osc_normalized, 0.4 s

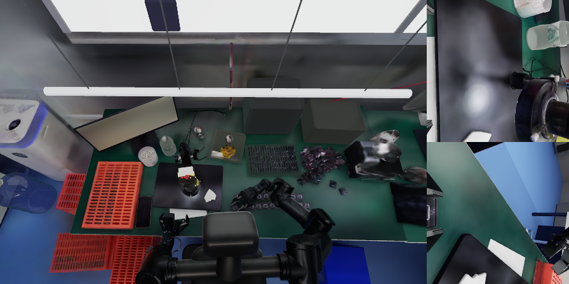R 274 -83 32, -45 73 -51, 85 53 0, 38. L 245 233 84, 79 -10 -61, -14 -99 -1, 107. Camera 33 36 1333, 44 -1 -90, -4 -100 -1

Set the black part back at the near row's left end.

[-0.005, -0.016, -0.056, -0.009, -0.006, 0.006, 0.50, 0.000, 0.000, 0.000, 0.000, 0.000, 0.000, -1.00]
